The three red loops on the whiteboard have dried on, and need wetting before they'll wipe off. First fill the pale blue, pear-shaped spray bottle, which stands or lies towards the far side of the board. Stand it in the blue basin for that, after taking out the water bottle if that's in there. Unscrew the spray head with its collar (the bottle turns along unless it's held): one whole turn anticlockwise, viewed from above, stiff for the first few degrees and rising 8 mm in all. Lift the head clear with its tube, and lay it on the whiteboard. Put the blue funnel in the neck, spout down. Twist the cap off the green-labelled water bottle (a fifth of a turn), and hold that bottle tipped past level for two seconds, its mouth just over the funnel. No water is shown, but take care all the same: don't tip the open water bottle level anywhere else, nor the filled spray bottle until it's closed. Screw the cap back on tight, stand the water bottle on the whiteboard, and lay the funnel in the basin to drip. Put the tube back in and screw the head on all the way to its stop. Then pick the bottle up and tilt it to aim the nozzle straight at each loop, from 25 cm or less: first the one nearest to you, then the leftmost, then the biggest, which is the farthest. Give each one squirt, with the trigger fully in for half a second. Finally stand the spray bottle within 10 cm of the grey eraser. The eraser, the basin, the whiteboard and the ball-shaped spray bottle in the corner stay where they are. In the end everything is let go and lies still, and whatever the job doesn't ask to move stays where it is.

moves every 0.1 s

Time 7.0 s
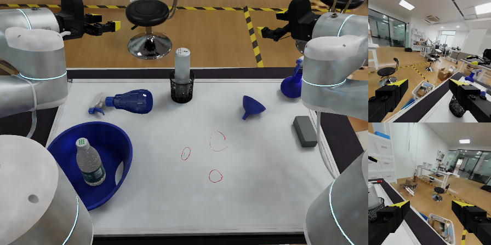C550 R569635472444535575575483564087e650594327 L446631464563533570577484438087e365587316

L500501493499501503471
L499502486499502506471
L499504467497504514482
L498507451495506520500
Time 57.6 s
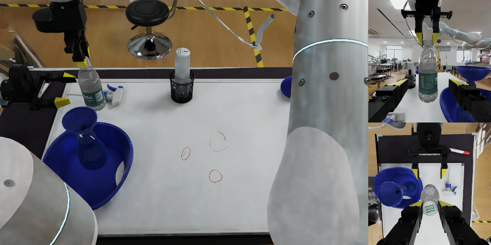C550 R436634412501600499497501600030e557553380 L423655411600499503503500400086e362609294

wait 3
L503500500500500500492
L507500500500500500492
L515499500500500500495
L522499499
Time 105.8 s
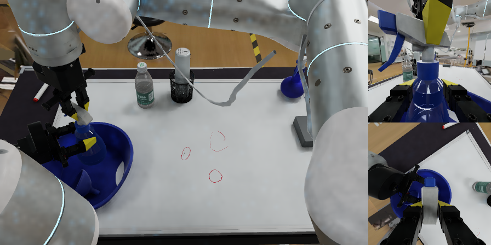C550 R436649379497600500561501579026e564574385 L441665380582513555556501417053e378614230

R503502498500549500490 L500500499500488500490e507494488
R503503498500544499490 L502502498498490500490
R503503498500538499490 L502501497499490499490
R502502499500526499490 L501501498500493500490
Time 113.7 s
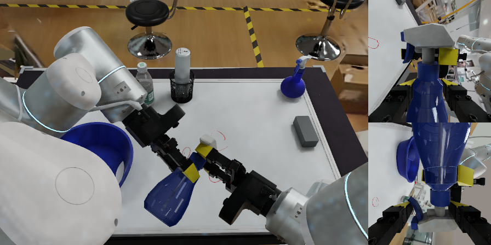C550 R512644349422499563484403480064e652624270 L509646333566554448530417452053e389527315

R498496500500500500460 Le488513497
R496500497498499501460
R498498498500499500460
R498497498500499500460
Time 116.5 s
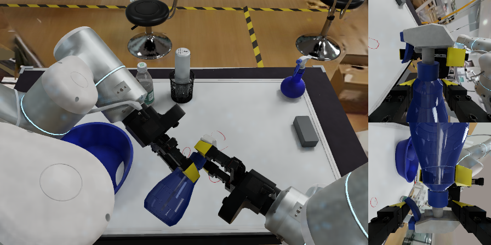C550 R511644349422499563485403481086e651626272 L509646333566554448530417452053e382535314

R493502507 L493500506
R484501516 L483500515e492505489
R477500524 L476500522e491505486
R470499531 L468501534
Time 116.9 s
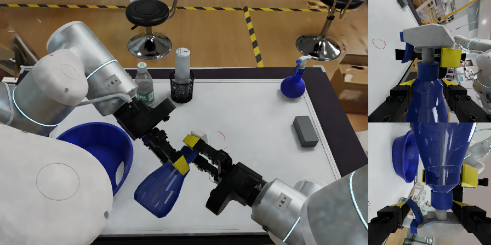C550 R503645355422500563485403482086e648634276 L503645338566553447529417453053e380536311

R467499534 L463502537
R469499533 L464502536
R472499530 L467502533
R481500522 L477501523
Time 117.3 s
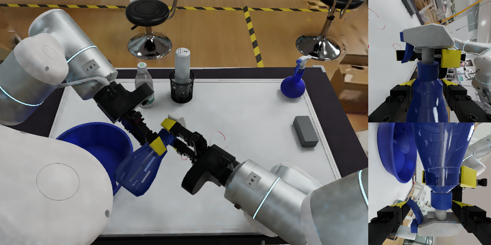C550 R491645366422499563486403481086e640648285 L490646351566553447529417453053e380535308

R488499515 L485501516
R496500508501500499460e493510504 L493501506
R499498504500500500460e495506500 L498501501
R498502498498500501460 L500500498
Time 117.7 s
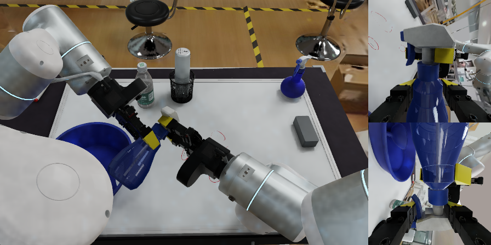C550 R489644369422499563485403480050e637652287 L487646353566554448530417453053e380535308

R499500498500500500460
R499499499500500500460
R498498499500500499460
R499498499500500499460
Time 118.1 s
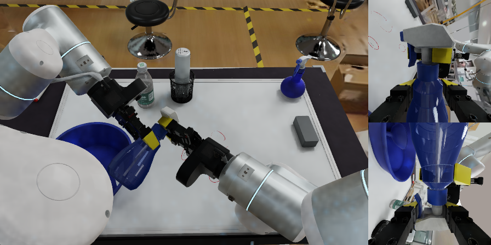C550 R489644369422500563485403481046e637652287 L487646353566554448530417453053e380535308

R499498498
R499499498 L502500499
R499499499 L502500499
R499499499 L501499499
R499499499
R499499499
R499499499
hold
hold
hold
hold
R499499499
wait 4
R499500499500500501540
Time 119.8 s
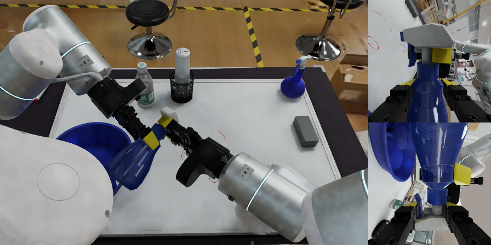C550 R489644369423500563485403481048e637652287 L487646353566554448530417453053e380535308

R500501499500500501540
R500502499500499500536
R500503500499499500516
R500504501
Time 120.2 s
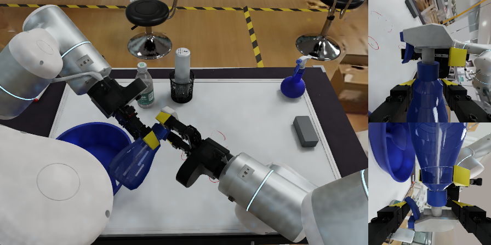C550 R489644369422499563485403480086e638652288 L487646353566554448530417453053e380535308

R501504501
R505504503 L505500501
R509503505 L509500503
R520503510 L520500508
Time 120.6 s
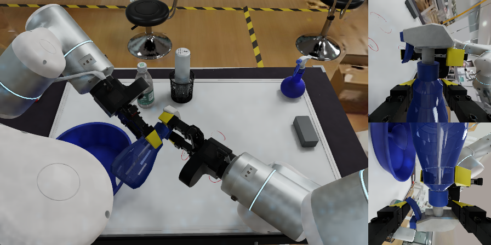C550 R492644370422499562486403481086e640648290 L490646355566554448530417453053e381536311

R528502515 L529500512
R537504520 L539500516499502498490
R541504522 L543500518
R539505522 L541501518
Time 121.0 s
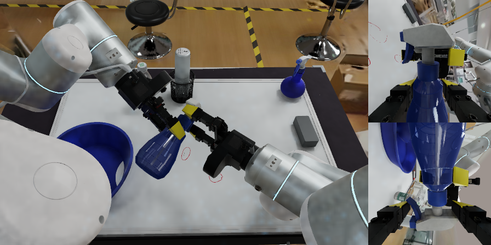C550 R506644376422499562487403481086e648633297 L504646361567552447529416454053e383540324

R534505520 L536500516
R523504514 L525500511500501499490
R515504510 L517500507
R507500505500501499460 L507500504
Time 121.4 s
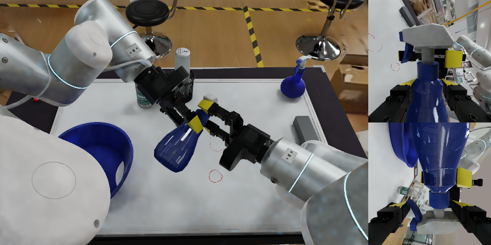C550 R514645381422499562485403481080e652622303 L513646365567552447528416453053e386544333

R504499504500501499460 L503500502
R502496502500500500460
R502501502500500499460
R501501502500501499460
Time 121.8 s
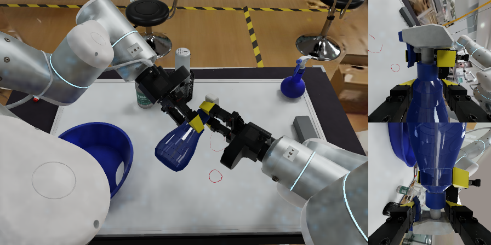C550 R514643381422499562485403480055e652621303 L513646366567552447528416453053e387544333

R501499502500501500460
R501499501500501500460
hold
hold
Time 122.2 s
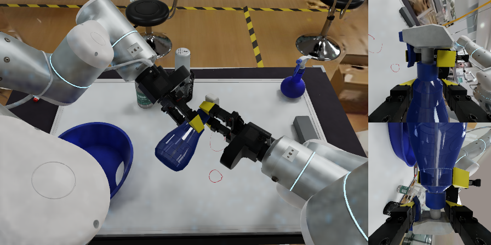C550 R514643381422499563485403480055e652622302 L513646366567552447528416453053e387544333

R501500502
R501501502
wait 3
R501502501500500500532
R501503502500500500532
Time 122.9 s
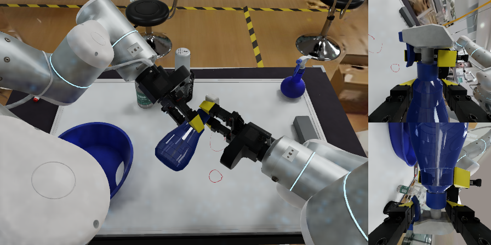C550 R514644381422499563485403480069e652622302 L513646366567552447528416453053e387544333

R501504502499500500527
R500503500499500500507
R503502497
R507502495
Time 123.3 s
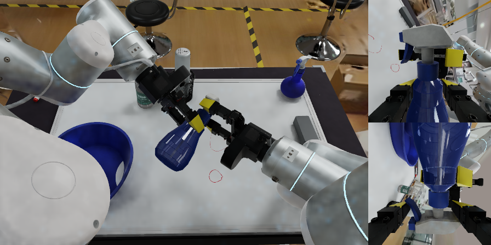C550 R515644381422499563485403481086e653621302 L513646366567552447528416453053e387544333

R515502489
R521502483
R529502476
R535501472
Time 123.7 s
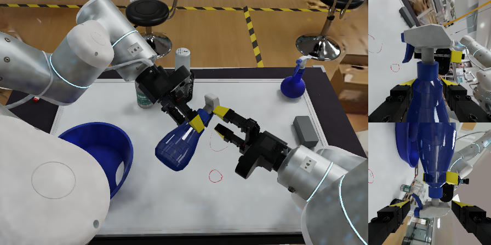C550 R524644374422499563486403480086e656612297 L513646366567552447528416453053e387545334

R543500470 L506501503502500498490
R548498469 L512502506504500496490
R554493472 L528503512508500491490
R557489476e502437491 L540504518512499487490
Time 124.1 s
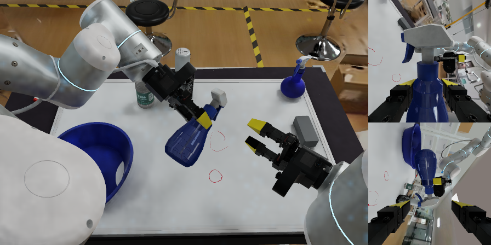C550 R540641363422498562487403481086e659594290 L518646370571552452523418447053e386548336

R558483485e497434498 L554503522516499484490
R556480491 L560502524519499482490
R555472499 L564501523520499482490
R554468504 L564502523520498484490
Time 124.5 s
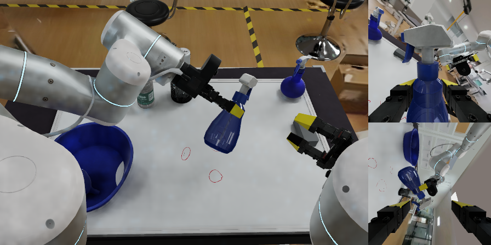C550 R565629358422499563487403482086e656566289 L543646384585543471506437423053e389573351

R554467507 L564504523521497486490
R554466509 L564505523521497486490
R550470507 L564509522522497488490
R546474505 L560513522521496490490
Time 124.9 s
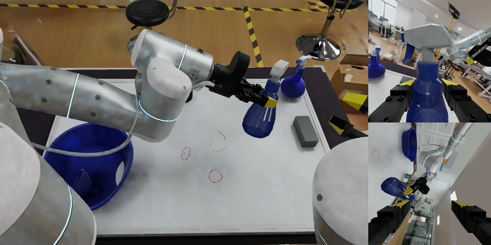C550 R585616360422499562487403482086e649548290 L568646397594532490502467406053e402597365

R527486504e492484505 L539512510512498495490
R517493504e495491505 L529520508510498496490
R506498500 L521520510510497497490
R509496500 L525523510511497497490
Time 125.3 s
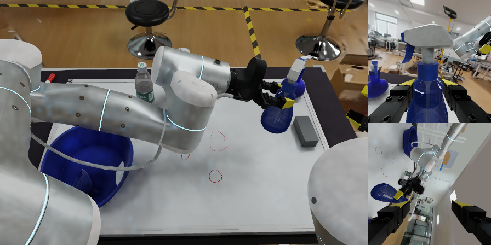C550 R591613361422500563485403481086e647543290 L580650402596526499504483401053e414615369

R507497500 L523521508511498497490
R505498501 L522531508510497497490
L520541509512495497490
L512546505508496499490
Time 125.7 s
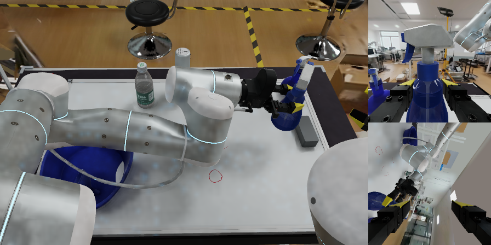C550 R592612361422500563485403481086e647543290 L589658406598520508508501400053e424633366

L504546500
L500534500
L500523500
L500515500
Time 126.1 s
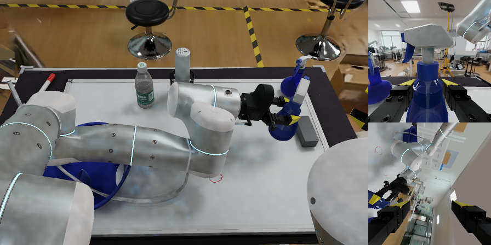C550 R592612361422500563485403481086e647543290 L589670406597521509509502400053e426642362

L499511500
L499506500
L500502499
L500502500
L500502500
L500502499
L500502499
L500502499
L500502499
L500502499
L499502499
L499502499
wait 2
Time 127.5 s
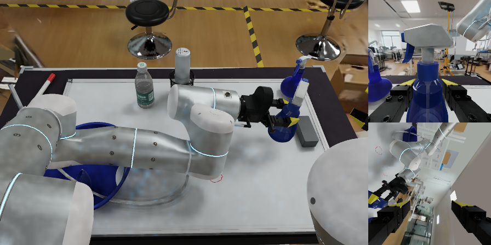C550 R592612361422500563485403481086e647543290 L589671406597521509509502400053e426644361

L499502500500500500528
L500501500500500500528
L500501500500500500524
L500500500501500500506
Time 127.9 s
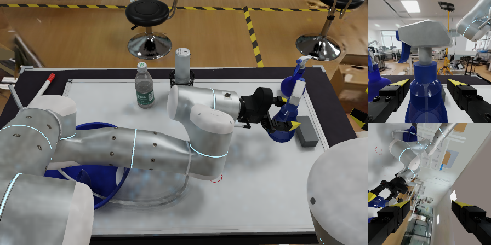C550 R592612361422500563485403481086e647542290 L589672405597521509509502400079e426644361

hold
hold
hold
L496498501
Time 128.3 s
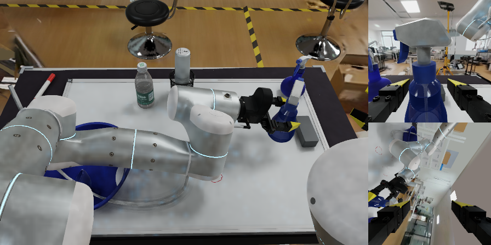C550 R592612361422500563485403481086e647542290 L589672405597521510509503400079e425644361

L492497500
L481494499
L473491497
L465482497
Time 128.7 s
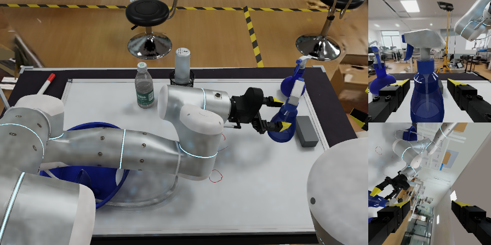C550 R592612361422500563485403481086e647542290 L580671405597522509509503400079e418641359

L463472497
L471460498
L480454499
L492459499
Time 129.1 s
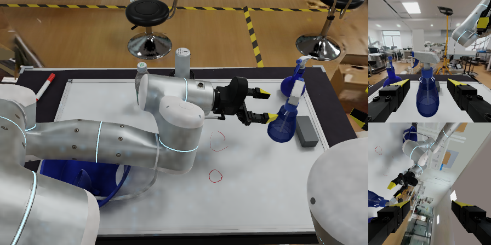C550 R592612361422500563485403481086e647542290 L569660404597522510510502400079e407632357

L500468499
L503481498
L502491498
L501497499
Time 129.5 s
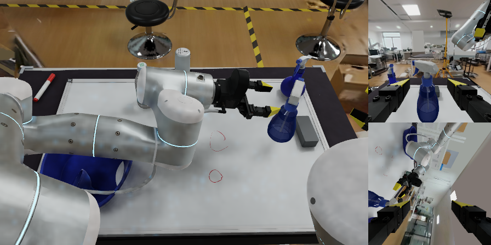C550 R592612361422500563485403481086e647542290 L570654404597521510509503400079e406629359

L500498500
L500498500
L501498500
L501498499
